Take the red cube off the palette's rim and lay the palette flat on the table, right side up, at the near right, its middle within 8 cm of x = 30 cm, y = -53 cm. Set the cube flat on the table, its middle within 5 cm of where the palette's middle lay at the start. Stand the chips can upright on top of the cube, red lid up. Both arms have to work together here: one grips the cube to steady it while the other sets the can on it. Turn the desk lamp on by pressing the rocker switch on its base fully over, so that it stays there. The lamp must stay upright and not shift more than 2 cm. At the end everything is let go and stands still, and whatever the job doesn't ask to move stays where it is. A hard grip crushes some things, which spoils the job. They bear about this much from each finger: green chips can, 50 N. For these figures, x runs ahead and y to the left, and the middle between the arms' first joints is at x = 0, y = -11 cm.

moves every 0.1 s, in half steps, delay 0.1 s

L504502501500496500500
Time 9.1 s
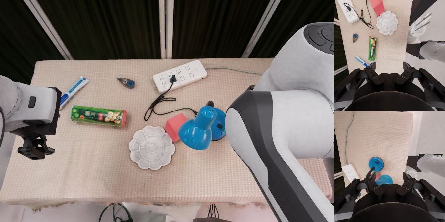C566 R553638299502600501507500400085e558553180 L425634292500600504505504400085e432553170

L509506505498494502500
L520512511496488503500
L529518516495480505500
L538524522493472505500
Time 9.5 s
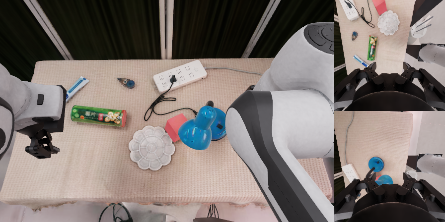C566 R553638299502600501507500400085e558553180 L428636293498600502512502401085e433552173

L544526524493468507500
L549530527491466507500
L549528527491464507500
L549528527491464507500
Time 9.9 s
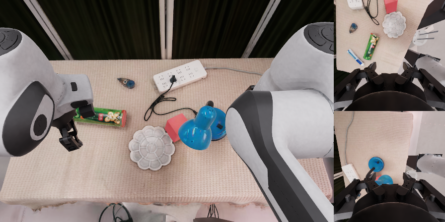C566 R553638299502600501507500400085e558553180 L437642297493600495536498407085e436549183

L549528527491466507500
L551530527491466507500
L551530527491464507500
L549528527491464509500
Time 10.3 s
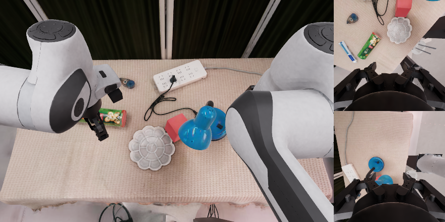C566 R553638299502600501507500400085e558553180 L447649302490599487560495420085e438546198

L548526525491466509500
L549528527491466507500
L547530527491464507500
L547530527489464510500
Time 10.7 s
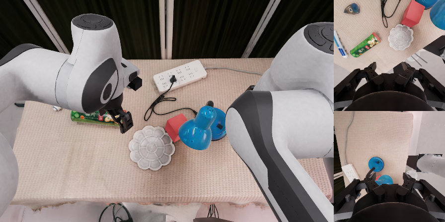C566 R553638299502600501507500400085e558553180 L457655307490597478580495440085e438546213

L551528527489466510500
L551526527491466507500
L549528527491466507500
L548528525491466509500
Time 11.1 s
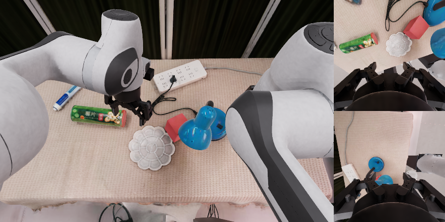C566 R553638299502600501507500400085e558553180 L468661312491594468593496464085e437549230

L551530527491466509500
L551528527491466509500
L548528525491464507500
L548530525491464507500
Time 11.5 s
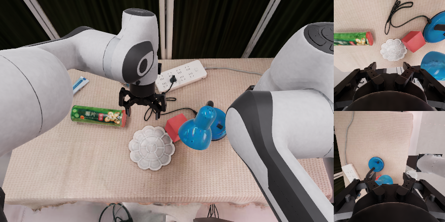C566 R553638299502600501507500400085e558553180 L478668317495592461600501491085e437554244

L550530523491466507500
L552532520489466508500
L553532518491464507500
L551534516491464507500
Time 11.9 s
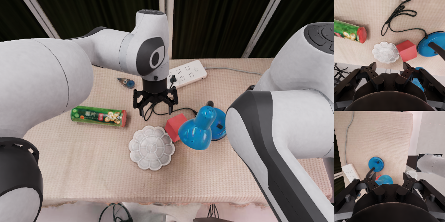C566 R553638299502600501507500400085e558553180 L489675321501589454598508517085e439562256

L551532514491466507500
L532518511495480505500
L526514510496484503500
L524512508495480505500
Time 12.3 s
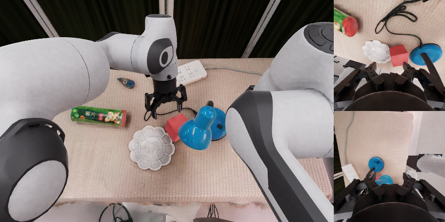C566 R553638299502600501507500400085e558553180 L497681323507587451592513537085e442568263

L530520510494482503500
L523518507496488503500
L517510505498490502500
L513506504498490502500
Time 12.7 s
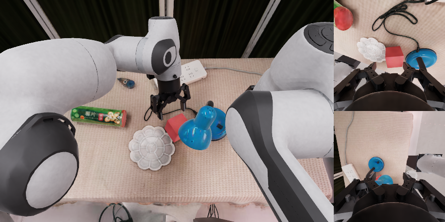C566 R553638299502600501507500400085e558553180 L502684325511586449587517547085e443571266

L515510504496490501500
L515512504496492501500
L513508506498494500500
L513506504498494502500
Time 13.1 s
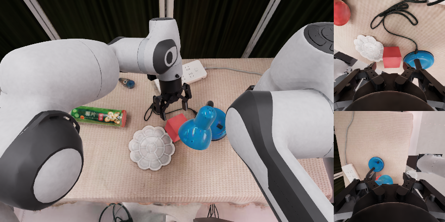C566 R553638299502600501507500400085e558553180 L504686326513585449583519552085e444573267

L513506504498492502500
L509506503
L504502501
hold
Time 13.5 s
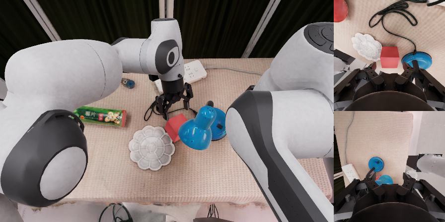C566 R553638299502600501507500400085e558553180 L506687326514585448581520555085e445574268

hold
L503506495
L503514491
L505532481
L508544472500502498500
L511550468
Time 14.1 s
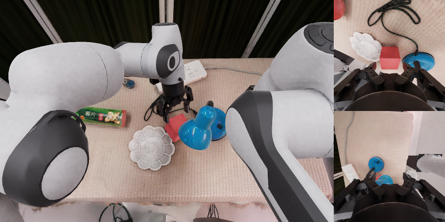C566 R553638299502600501507500400085e558553180 L507690323514584448581520555085e445575268

L510548472498502500500
L505532483
L505518491
L502506498502500500460
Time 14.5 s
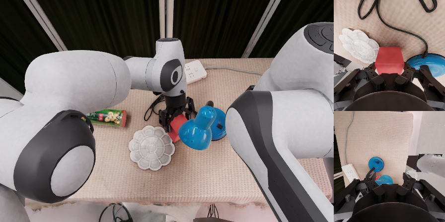C566 R553638299502600501507500400085e558553180 L508699318513584447582521553085e447576269

L499504496500500500460
R492500499500500500476 L500502498500500500460
R485500496500500500476 L500500498500500498460
R464498491500502500480 L500500500500500498460
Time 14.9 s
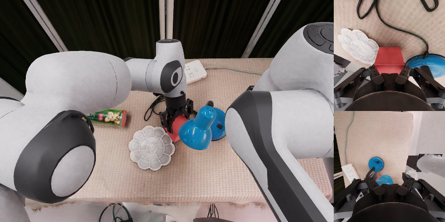C566 R552638299502600501507500400076e558553180 L508699318513584447582521553066e447576269

R450496488500504500490 L500502498500500500460
R435498488 L496496501500500500460
R431502488500504500500 L492488503
R446502492 L490486504
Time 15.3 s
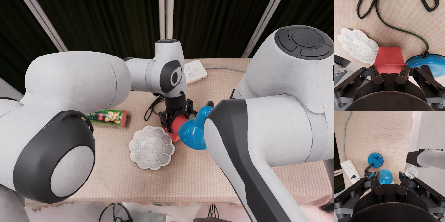C566 R541637296502600501505501400061e558553179 L508699318514584447582520553065e446576269

R445508496 L481478505502494500490
R439512499500504502500 L470474505502490498490
R429516501 L462468504502488498490
R432522504500504500500 L456466503504484497490
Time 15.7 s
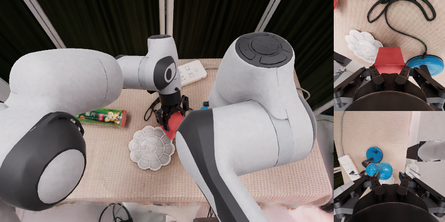C566 R529639295502600501503501400061e557552181 L503694319516584449579520558065e444572266

R437526510 L452466501505482495490
R437530512500504500500 L445464498505480495490
R438532516 L441466499503480495490
R440536517500504502500 L446472502504480497490
